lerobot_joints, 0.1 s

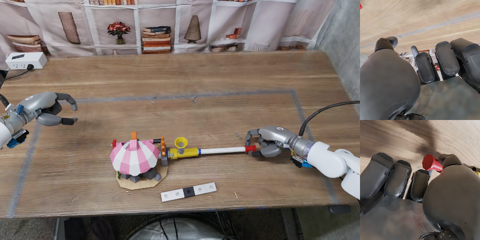R joints -60 -66 -21 -84 -8 28 10, 476 -287 26, -3 50 -86, -100 0 3, 17, tips -45 -151 231, -44 -177 231, -14 -138 140, 5 -143 133, 21 -150 124. L joints 60 60 1 -99 10 -8 -20, 564 291 173, 10 -49 -87, 98 19 0, 32, tips -67 147 221, -65 188 221, -32 150 130, -10 154 129, 2 168 110. Camera 34 -9 875, 57 -4 -82, -7 -100 0
{"right_j1.pos": -59.7, "right_j2.pos": -66.2, "right_j3.pos": -21.1, "right_j4.pos": -84.2, "right_j5.pos": -8.3, "right_j6.pos": 27.9, "right_j7.pos": 10.1, "right_grip.pos": 18, "right_thumb_x.pos": -44.8, "right_thumb_y.pos": -150.6, "right_thumb_z.pos": 230.8, "right_index_x.pos": -44.5, "right_index_y.pos": -176.6, "right_index_z.pos": 231.2, "right_middle_x.pos": -14.1, "right_middle_y.pos": -137.9, "right_middle_z.pos": 139.7, "right_ring_x.pos": 5.0, "right_ring_y.pos": -143.2, "right_ring_z.pos": 132.9, "right_little_x.pos": 20.5, "right_little_y.pos": -149.8, "right_little_z.pos": 123.6, "left_j1.pos": 59.6, "left_j2.pos": 59.9, "left_j3.pos": 1.4, "left_j4.pos": -98.6, "left_j5.pos": 9.5, "left_j6.pos": -8.4, "left_j7.pos": -19.6, "left_grip.pos": 34, "left_thumb_x.pos": -66.8, "left_thumb_y.pos": 147.1, "left_thumb_z.pos": 221.0, "left_index_x.pos": -65.4, "left_index_y.pos": 187.6, "left_index_z.pos": 220.6, "left_middle_x.pos": -32.1, "left_middle_y.pos": 149.6, "left_middle_z.pos": 130.2, "left_ring_x.pos": -9.6, "left_ring_y.pos": 153.8, "left_ring_z.pos": 128.5, "left_little_x.pos": 2.5, "left_little_y.pos": 167.8, "left_little_z.pos": 110.4}

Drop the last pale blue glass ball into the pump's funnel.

{"right_j1.pos": -59.7, "right_j2.pos": -66.2, "right_j3.pos": -21.1, "right_j4.pos": -84.2, "right_j5.pos": -8.3, "right_j6.pos": 27.9, "right_j7.pos": 10.1, "right_grip.pos": 0, "right_thumb_x.pos": -44.9, "right_thumb_y.pos": -150.4, "right_thumb_z.pos": 230.9, "right_index_x.pos": -44.4, "right_index_y.pos": -176.3, "right_index_z.pos": 231.1, "right_middle_x.pos": -14.1, "right_middle_y.pos": -137.9, "right_middle_z.pos": 139.7, "right_ring_x.pos": 5.0, "right_ring_y.pos": -143.1, "right_ring_z.pos": 133.0, "right_little_x.pos": 20.5, "right_little_y.pos": -149.8, "right_little_z.pos": 123.6, "left_j1.pos": 59.5, "left_j2.pos": 59.9, "left_j3.pos": 1.3, "left_j4.pos": -98.3, "left_j5.pos": 9.4, "left_j6.pos": -8.6, "left_j7.pos": -19.6, "left_grip.pos": 36, "left_thumb_x.pos": -66.4, "left_thumb_y.pos": 147.9, "left_thumb_z.pos": 220.8, "left_index_x.pos": -65.3, "left_index_y.pos": 187.5, "left_index_z.pos": 220.6, "left_middle_x.pos": -32.2, "left_middle_y.pos": 149.7, "left_middle_z.pos": 130.0, "left_ring_x.pos": -9.6, "left_ring_y.pos": 153.8, "left_ring_z.pos": 128.5, "left_little_x.pos": 2.5, "left_little_y.pos": 167.8, "left_little_z.pos": 110.4}
